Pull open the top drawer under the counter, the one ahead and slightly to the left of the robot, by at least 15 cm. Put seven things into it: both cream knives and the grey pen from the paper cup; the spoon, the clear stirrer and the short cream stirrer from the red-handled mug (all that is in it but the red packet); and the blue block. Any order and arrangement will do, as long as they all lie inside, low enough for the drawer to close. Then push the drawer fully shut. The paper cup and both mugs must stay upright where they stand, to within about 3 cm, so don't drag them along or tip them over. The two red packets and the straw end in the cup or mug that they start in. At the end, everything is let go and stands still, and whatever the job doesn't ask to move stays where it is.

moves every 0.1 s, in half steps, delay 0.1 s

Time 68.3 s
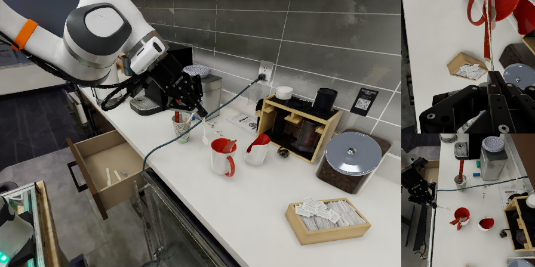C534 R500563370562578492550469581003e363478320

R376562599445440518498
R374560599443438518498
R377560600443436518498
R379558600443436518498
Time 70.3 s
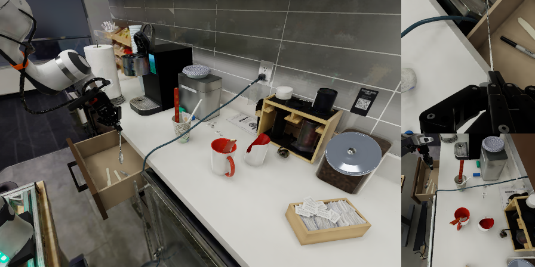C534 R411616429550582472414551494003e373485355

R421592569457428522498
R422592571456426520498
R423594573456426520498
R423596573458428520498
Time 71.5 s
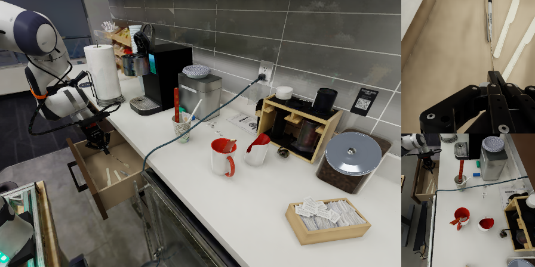C534 R386659439550580468449498414003e379512388

R501546537507494502498
R500526538509496501532
R501516535508496499532
R502516533508496499529
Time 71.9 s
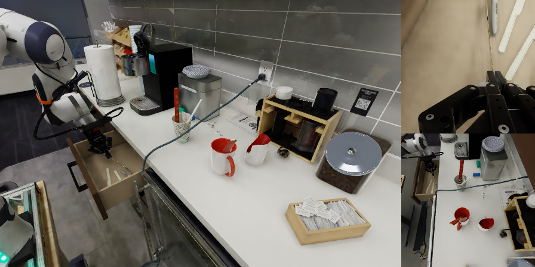C534 R386662440550580467450496414015e380516391

R503516528508498499519
R501518523508498499509
R500516515506500500500
R500512506
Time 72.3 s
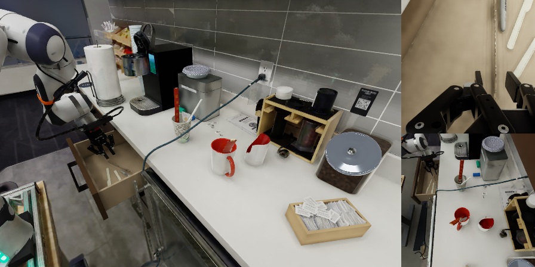C534 R387664444551581471452499412035e380517392

R499506503
hold
hold
R497496499
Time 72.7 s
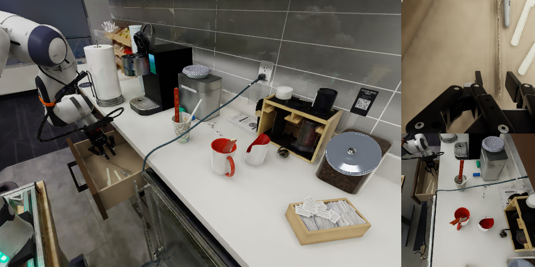C534 R387665444551581471451500413035e380518392

R499496498
R499496498
R499496498
R501496497
R501496497
R501496497
R501496497
R501496497
R501496497
R501496497
R501496497
R501496497
R501498496
R499498496
R499498496
hold
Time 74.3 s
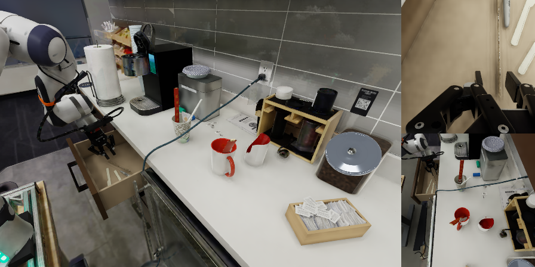C534 R387664444551581472451500413035e380517392

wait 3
R500476500
R500452500
R499406498
R498366494
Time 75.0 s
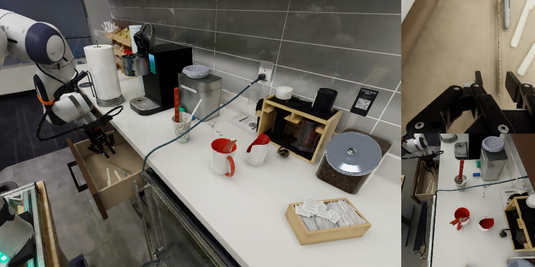C534 R387662445551581473451501413035e380515391

R503326489496504501500
R505302484498504501500
R529306472507518496500
R548318459517532493500
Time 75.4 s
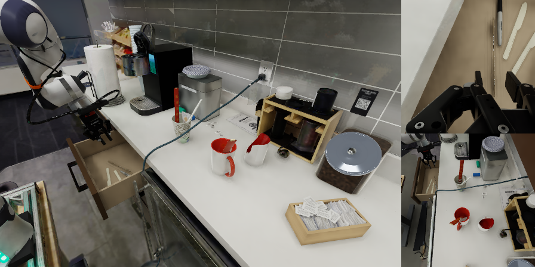C534 R387635446552581473449505414035e377501379

R575370445525550488500
R591414437534564483500
R598450433540572481500
R599472437544576480500
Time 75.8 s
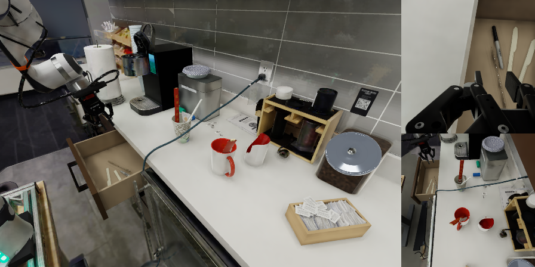C534 R401617440553580472430523433035e375490365

R595480442546578481486
R595478449550578480486
R596474452550576478489
R597470454551576477500
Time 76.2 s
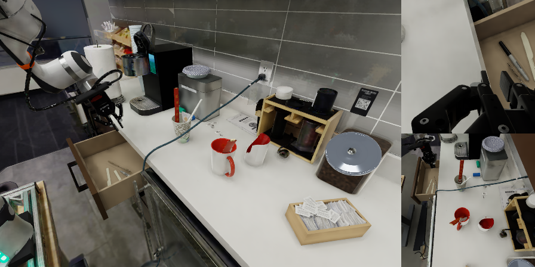C534 R416614431551580470415544471020e375486357

R599468456549576476500
R604468456548576474500
R606468458546576473500
R609470459544578473500
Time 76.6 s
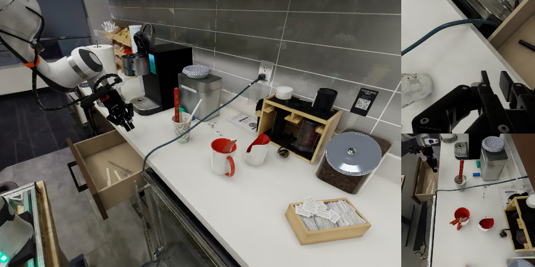C534 R432609424550581469419556517020e375483351

R609472459542578474500
R609472459540580475500
R612472462536582476500
R613470466533582477500
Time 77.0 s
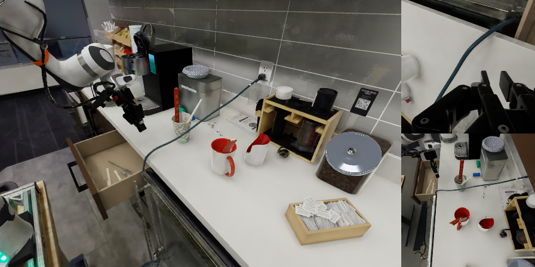C534 R447604415547581465443558557020e377483348

R614470468529586480500
R611474466526588483500
R607478468525592486500
R608482470524592488500
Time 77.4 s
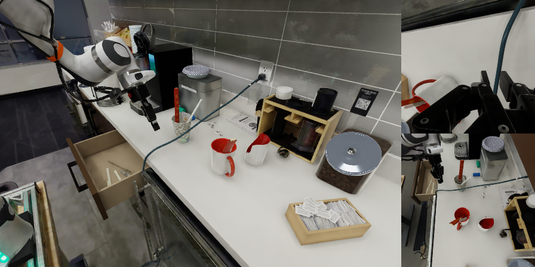C534 R464598407541582459479551583020e381483347

R608486470522592489500
R610486471522592489500
R612488470522592489500
R613488472522592491500
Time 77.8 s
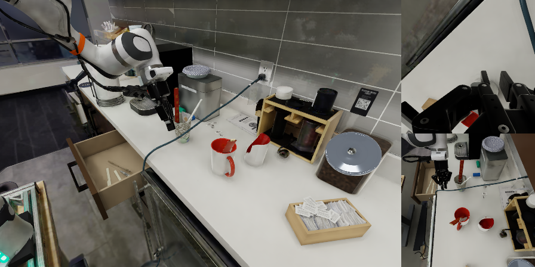C534 R479594399528585455523540589020e387486349

R613488472522592491500
R613488472522592491500
R614488474522592491500
R614488476522592491500
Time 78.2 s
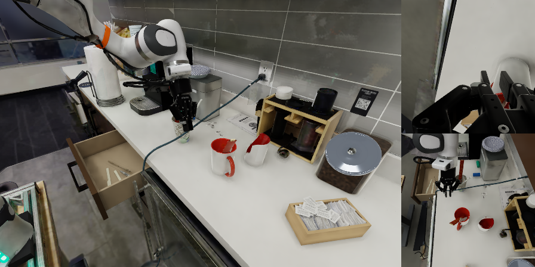C534 R495589392515589456563526573020e396490351

R614488476523592493500
R615488478523592493500
R613490480523588493500
R612492481521584493500
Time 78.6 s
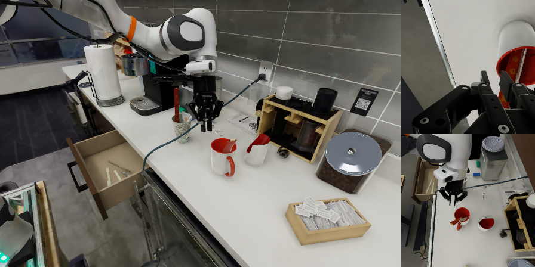C534 R510585384503593464591513540020e405496352

R601496487519574494500
R590498492517566495500
R569512499514550498500
R552526504510538499500
